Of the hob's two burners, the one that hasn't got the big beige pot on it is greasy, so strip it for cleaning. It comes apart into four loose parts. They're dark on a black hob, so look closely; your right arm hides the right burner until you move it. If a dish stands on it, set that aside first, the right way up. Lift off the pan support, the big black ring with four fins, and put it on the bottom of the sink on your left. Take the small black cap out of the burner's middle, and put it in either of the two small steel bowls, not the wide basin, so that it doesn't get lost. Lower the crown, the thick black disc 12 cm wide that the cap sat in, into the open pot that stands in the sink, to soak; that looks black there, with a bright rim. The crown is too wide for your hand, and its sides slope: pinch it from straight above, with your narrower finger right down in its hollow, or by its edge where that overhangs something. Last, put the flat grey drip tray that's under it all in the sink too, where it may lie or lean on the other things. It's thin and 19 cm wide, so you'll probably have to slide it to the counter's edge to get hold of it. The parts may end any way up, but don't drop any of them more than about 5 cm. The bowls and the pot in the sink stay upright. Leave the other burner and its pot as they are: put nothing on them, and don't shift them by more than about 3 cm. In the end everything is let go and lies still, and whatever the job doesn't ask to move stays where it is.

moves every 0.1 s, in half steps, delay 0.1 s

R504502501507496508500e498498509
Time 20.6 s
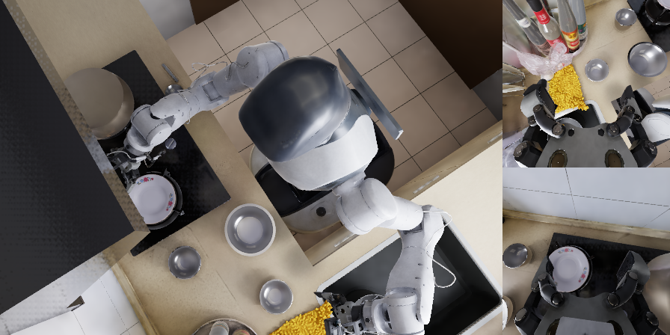C579 R390790292440558445433500574121e464804374 L546788193422561486483500599121e628789260

R516506502527486527500e497494530
R539520505551472548500e494488559
R567540502570456563500e496480586
R596564504583442565500e498470600
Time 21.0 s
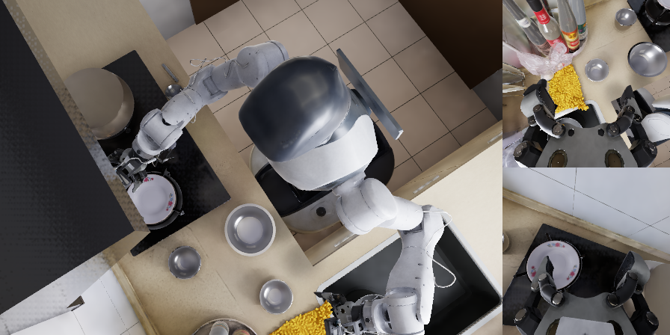C579 R394791292432555451428464559121e463802381 L546788193422561486483500599121e628789260

R621586511587434561500e500460604
R634598524582432551500e502452601
R632600535573438537500e504450589
R610584541557452524500e504456567
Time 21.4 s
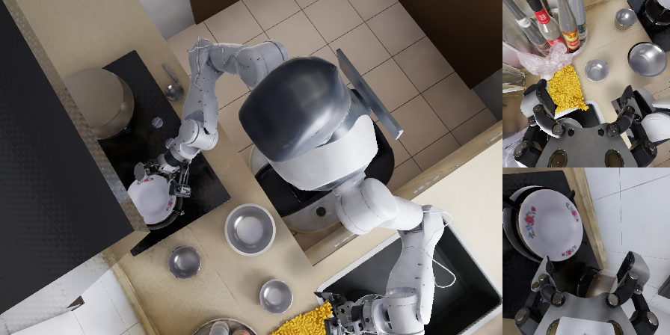C579 R418806294432554451443419491121e463795400 L546788193422561486483500599121e628789260

R572554531534470512500e505470542
R533526516515486504500e502486520
R509508505
R503506502
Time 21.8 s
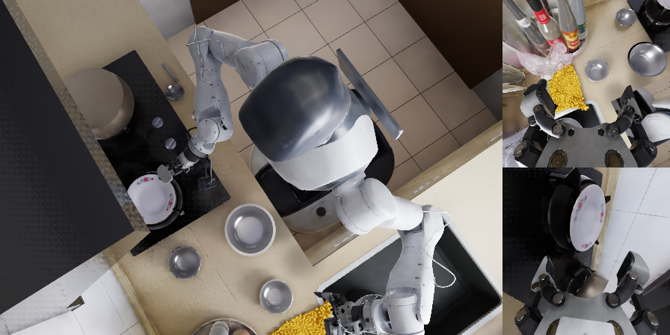C579 R429815299436558450454419464121e463789408 L546788193422561486483500599121e628789260

R503506502
R503504502
R504504501
R503502500
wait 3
R501506498498500499464
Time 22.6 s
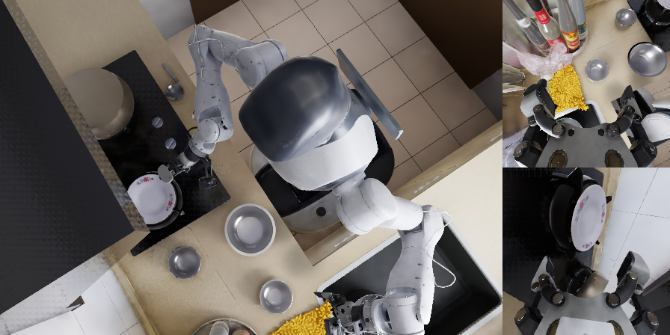C579 R430815299436558450454419464121e463789408 L546788193422561486483500599121e628789260

R501512498498500499464
R501516498501502498460
R501516498503502500460
R500522497500500500460
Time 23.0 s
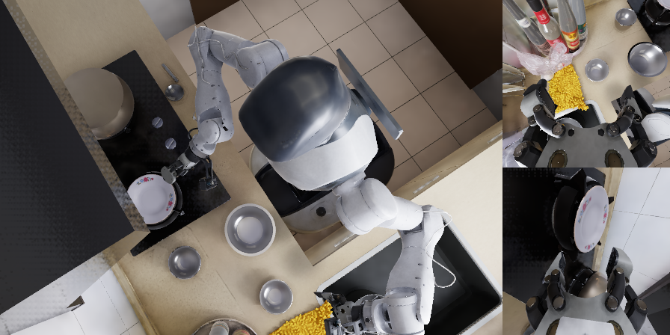C579 R430817299436559450454419464072e464790408 L546788193422561486483500599121e628789260

R497528498500500500467
R492542497500500500482
R489550494500500500493
R488540493
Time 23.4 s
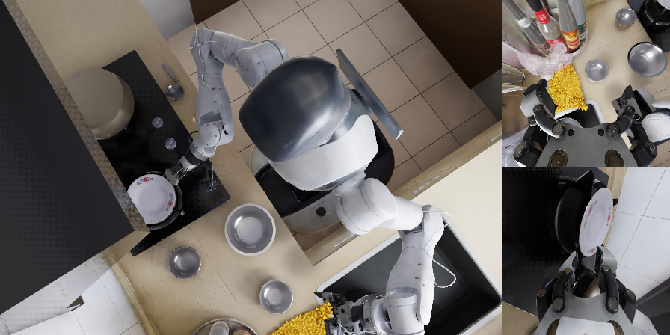C579 R430823298436558449454419464031e464791407 L546788193422561486483500599121e628789260

R483520489
R480506484
R475498483
R474494482
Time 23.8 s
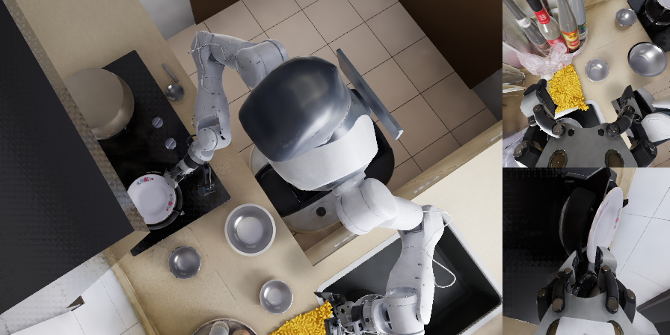C579 R427829296437560450453420463031e465793406 L546788193422561486483500599121e628789260

R472494481
R479492488499502502470
R487492494499502502470
R490490497498500503483
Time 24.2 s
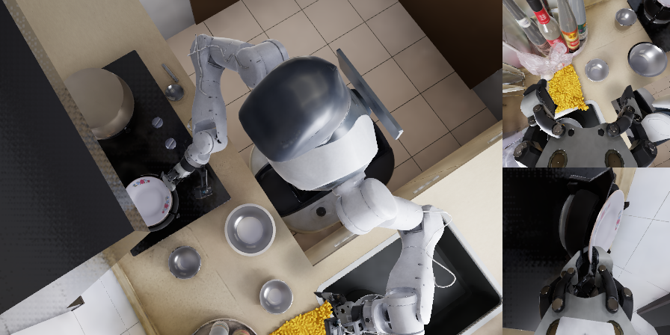C579 R425829294437560450453420463009e464794403 L546788193422561486483500599121e628789260

R490490497
R490492500
R491492498
R493486499497502508500
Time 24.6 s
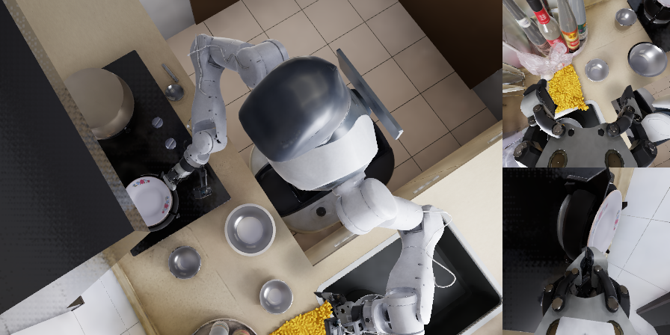C579 R424829293437559450453419464000e464794404 L546788193422561486483500599121e628789260

R496480499491502511500
R503480500491498511500
R507488501493498509500
R508490503493500509500
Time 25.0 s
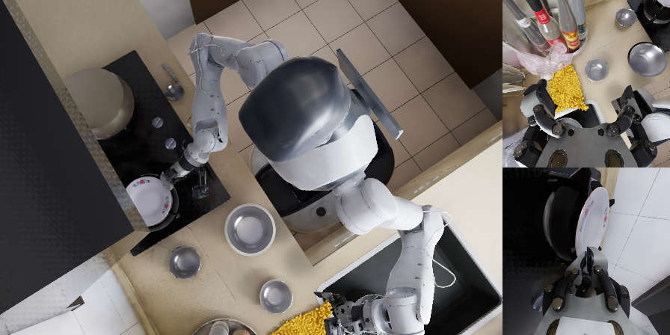C579 R422823293432550447460414469000e464793405 L546788193422561486483500599121e628789260

R509490502493498509500
R509490502493498509500
R509490502493498509500
R509490502493498509500
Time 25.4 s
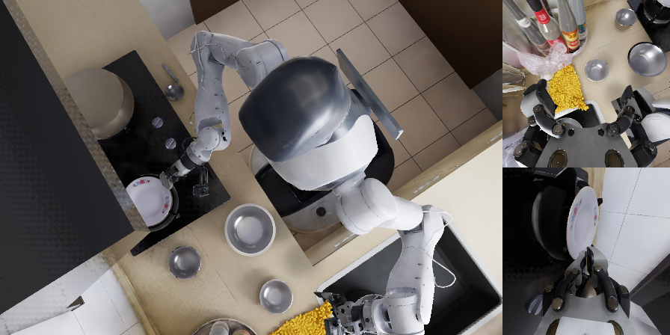C579 R422819293428541444468409475000e465792406 L546788193422561486483500599121e628789260

R508488503493500509500
R509490502493500509500
R507490501493498509500
R507490501493498509500
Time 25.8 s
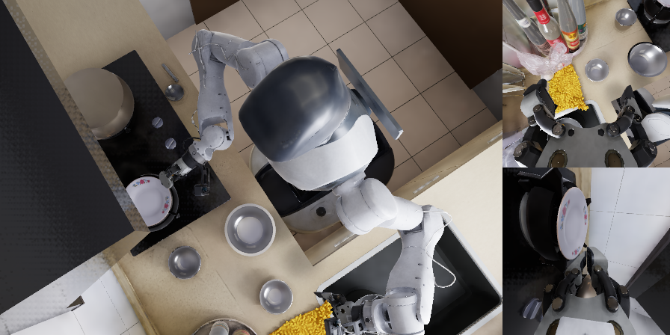C579 R422815293424530442476405481000e465792408 L546788193422561486483500599121e628789260

R505490504493500509500
R506500502
R506508502
R506508502
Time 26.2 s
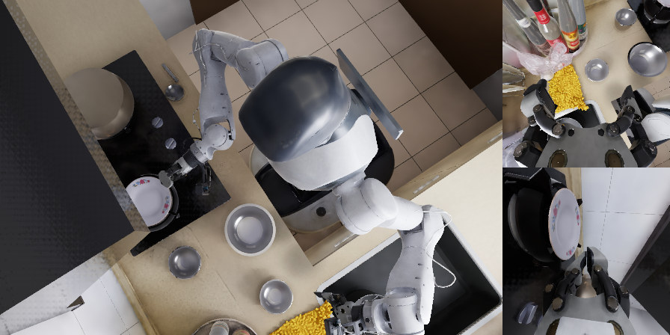C579 R423812293423523441482403486000e466792408 L546788193422561486483500599121e628789260

R506508502
R506508502
R504508501
R502506501
hold
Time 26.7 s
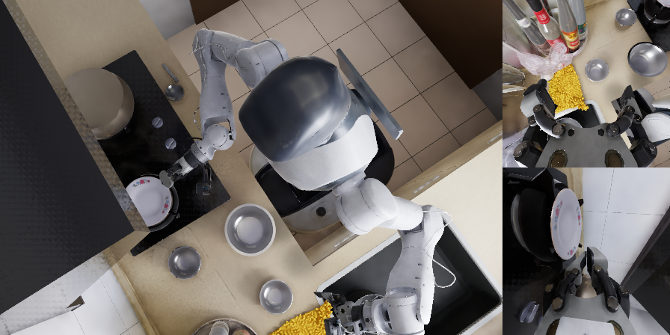C579 R423813293423524441481403485000e466792408 L546788193422561486483500599121e628789260

hold
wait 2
R503510502506500492514
R508518503514502483509
R508514503516502477515
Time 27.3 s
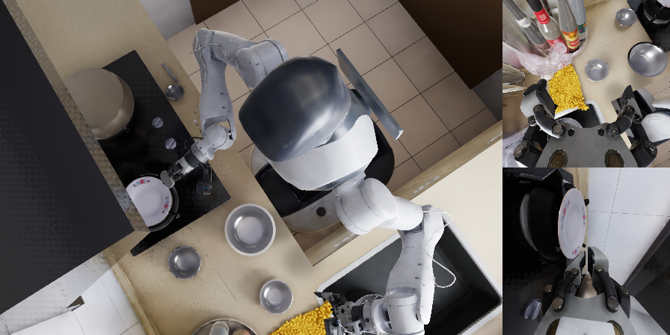C579 R424816294424531442476405481006e466792408 L546788193422561486483500599121e628789260

R507510498515502474508
R503506500516504477515
R502504497514502478511
R501494493507500488506
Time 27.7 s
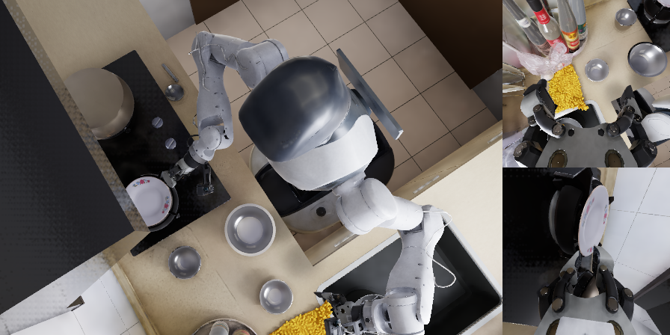C579 R426823296432554450457416468023e465793406 L546788193422561486483500599121e628789260

R496494492501502498500
R497504495501502498500
R497508495502500497500
R494506495
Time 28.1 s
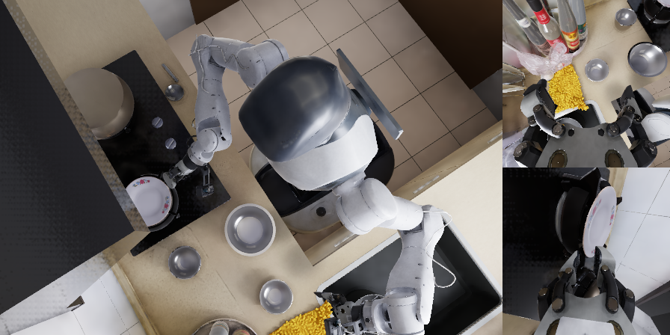C579 R427825295434559452453419465027e465794403 L546788193422561486483500599121e628789260

R492504494
R495506493
R497504495
R498500496
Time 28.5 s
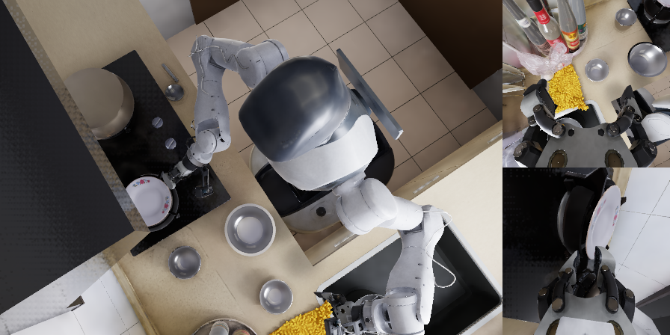C579 R426827295434559453453419465027e465795403 L546788193422561486483500599121e628789260

R498498496
R498496496
R500496497
R501496496
R501496496
R500496497
R498496499
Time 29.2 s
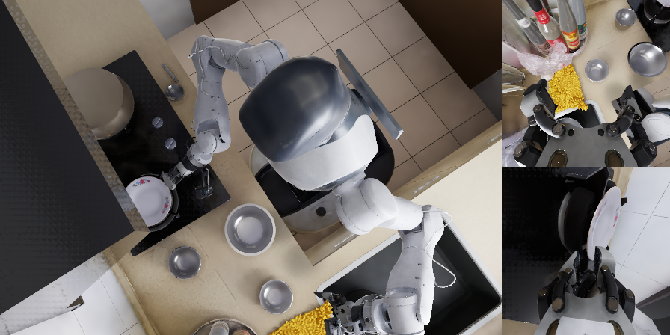C579 R426827295435559453453419465027e465795403 L546788193422561486483500599121e628789260

R498496499
R498496499
R498496499
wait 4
R492500494
R486502489
R480504487
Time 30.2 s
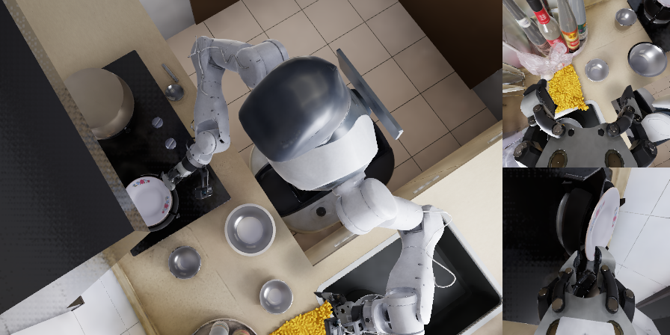C579 R425827294434559452453419465027e464795402 L546788193422561486483500599121e628789260

R480504487
R479504488
R481504488
R489504494495500506491
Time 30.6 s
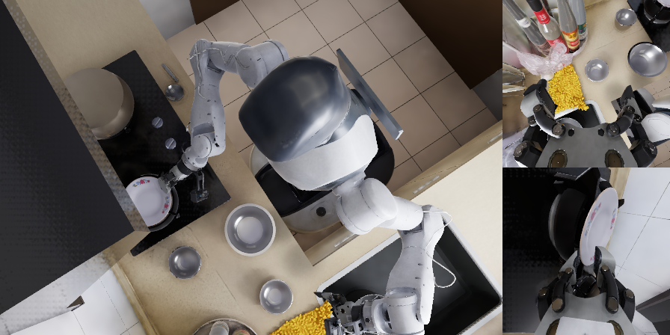C579 R421827291434559452453419465027e464796400 L546788193422561486483500599121e628789260

R498502499489500514491
R507510508489500517486
R511520511490500515490
R510520510492500514485
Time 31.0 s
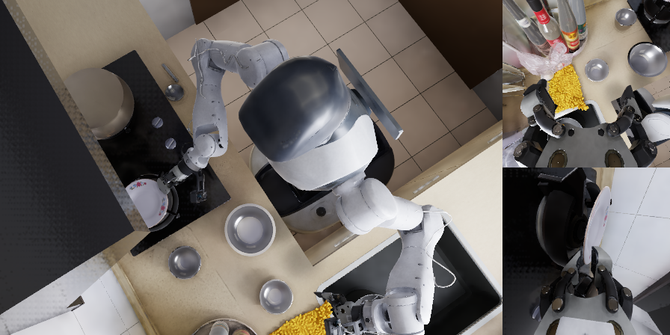C579 R420825290428546448463411474013e465796401 L546788193422561486483500599121e628789260

R510520510492500514490
R507518508497500508500
R507520508
R503494505499500502500
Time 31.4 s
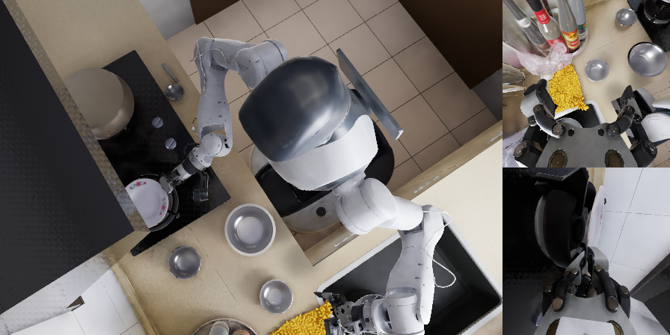C579 R421826290424536445470407479002e466796403 L546788193422561486483500599121e628789260

R503474505497500508499
R503458505494500511499
R503454502493498509499
R502452504493500509499
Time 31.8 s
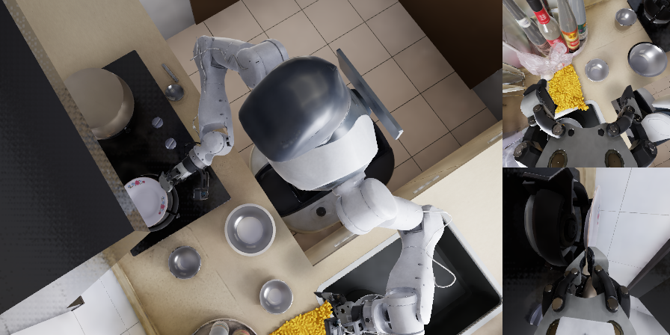C579 R421820291423531444475405482002e466795404 L546788193422561486483500599121e628789260

R499450504491500511499
R499470502495500506499
R499490502
hold
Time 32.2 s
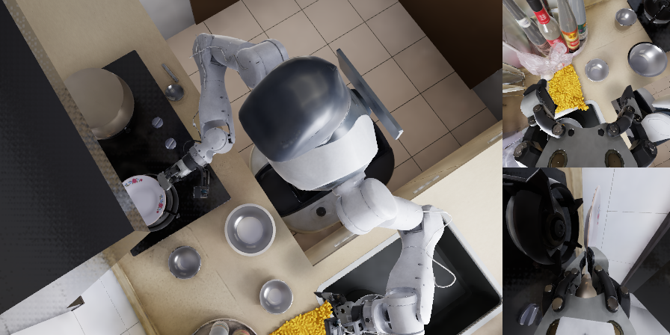C579 R421813291422525443480403486002e466794406 L546788193422561486483500599121e628789260

hold
hold
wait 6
R497498500502498501499e496494502
R489492504503496502499e483476509
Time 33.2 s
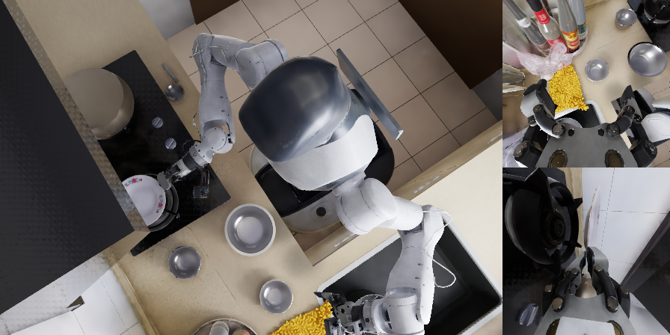C579 R421812291422524443480403486002e465793406 L546788193422561486483500599121e628789260

R477484510505492504499e468452521
R461474523508490506499e460426532
R444464545511492509499e461402543
R427454567511498509499e474386553
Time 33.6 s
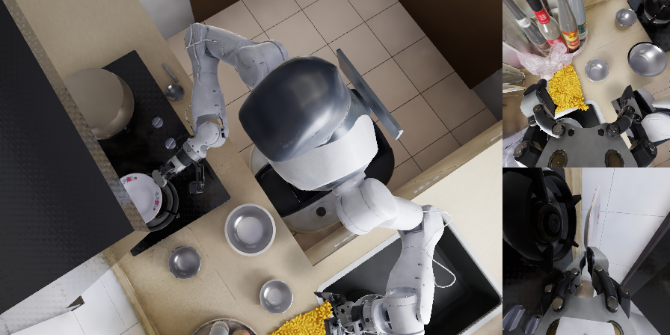C579 R416810294425526439483404480002e460782411 L546788193422561486483500599121e628789260

R414446593512506507499e493378561
R409436616509514505499e518376568
R409424635503522502499e546384571
R415416650494528501499e571402571
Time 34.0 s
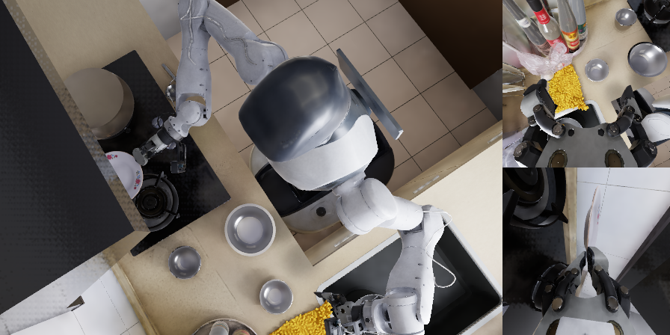C579 R401800313422529445482405475002e461760423 L546788193422561486483500599121e628789260

R430414654487532500499e589424568
R445422650483534499499e598448559
R464432637478532498499e598472547
R477442614476528499499e588488536
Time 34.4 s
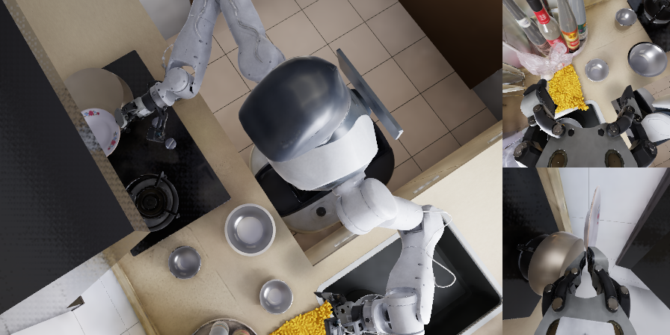C579 R389786342413527459476404489002e476745435 L546788193422561486483500599121e628789260

R487456584480522500499e568498523
R493474551487512500499e541502512
R497488520494504501499e519502505
R499498507
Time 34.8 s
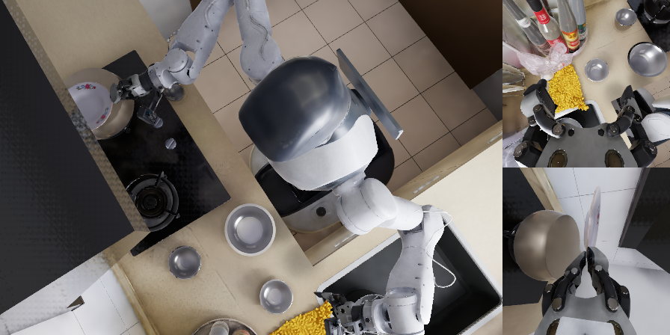C579 R387778356408523468475403503002e489744440 L546788193422561486483500599121e628789260

hold
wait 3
R491498511499504502499e502502501
R473498545500510503499e510508503
R450500593505520507499e523518506
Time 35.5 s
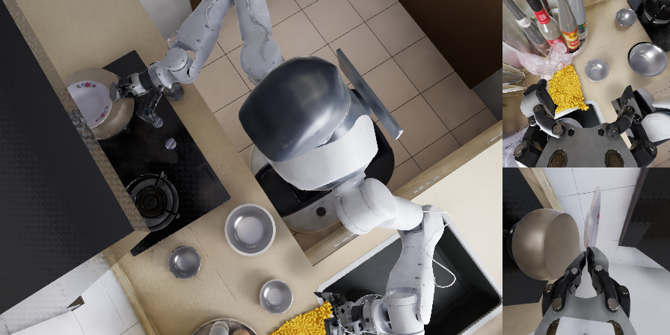C579 R386778358408523469475403504002e490745440 L546788193422561486483500599121e628789260

R436504640507530511499e535528507
R432514673505536509499e541540507
R440532699506540505499e545552505
R454554713506542502499e546566500
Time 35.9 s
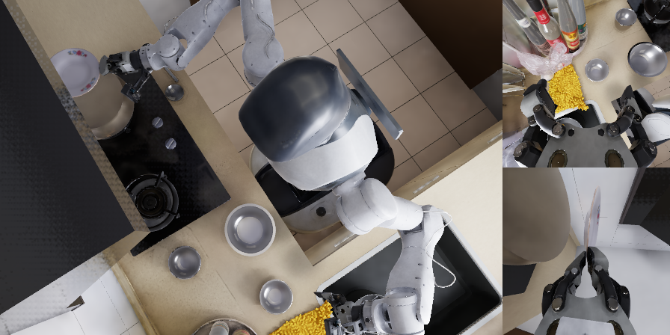C579 R374780387402518489482402503002e496752441 L546788193422561486483500599121e628789260

R475582709502540497499e543576493
R494612689502538491499e535582487
R508634659500534487499e526584480
R517646618497526485499e518582474
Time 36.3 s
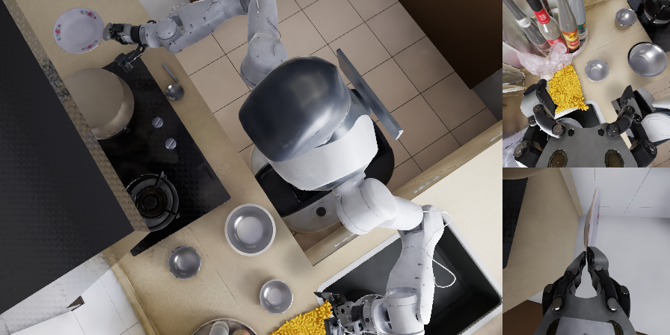C579 R370799426404521516479402504002e504766439 L546788193422561486483500599121e628789260

R523644581495518483499e511576470
R521630547495512483499e505564471
R517600524496508486499e499548476
R508560509498506493499e497528485
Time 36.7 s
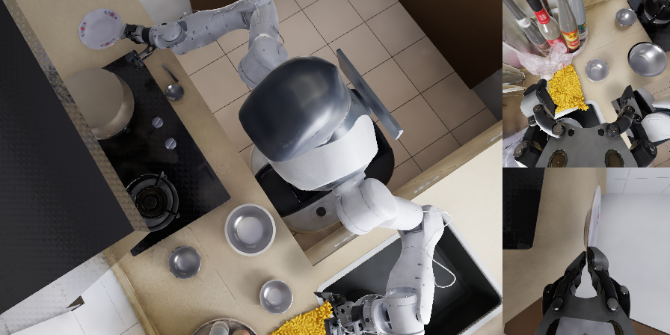C579 R374826441409532526469405508002e506780434 L546788193422561486483500599121e628789260

R502522504e498512493
hold
hold
hold
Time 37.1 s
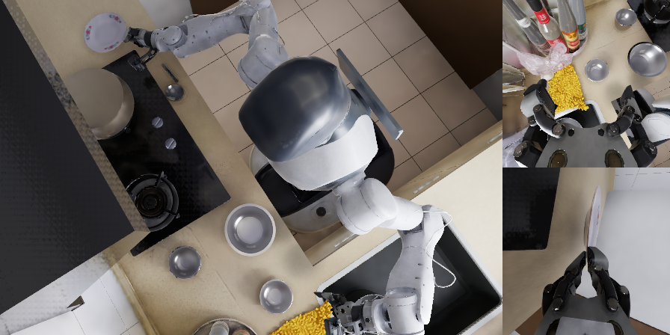C579 R375831442410534528467406510002e505783433 L546788193422561486483500599121e628789260

hold
R499508502497500495499
R498516503496500489499
R494516501496498489499
R493514499497498490499
R493516499497500488499
